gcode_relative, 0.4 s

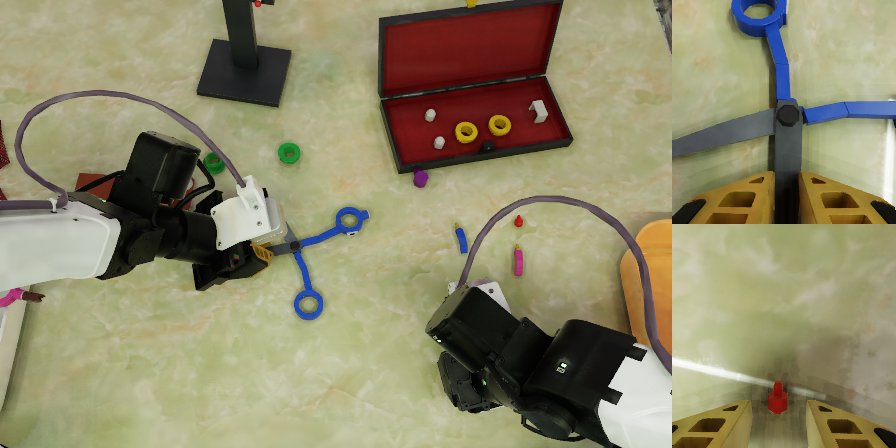R 138 -181 17, 26 5 -96, 23 -97 1, 27. L 287 66 15, 15 -69 -71, -98 -22 1, 12. Camera 2 3 707, 42 -4 -91, -2 -100 4

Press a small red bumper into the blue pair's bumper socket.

T1 G91 G1 X-0.5 Y-0.7 Z-0.6 A-0.1 B0.1 C0.0 S24.5
T2 G91 G1 X0.0 Y0.0 Z0.0 A0.0 B0.0 C0.0 S0.0
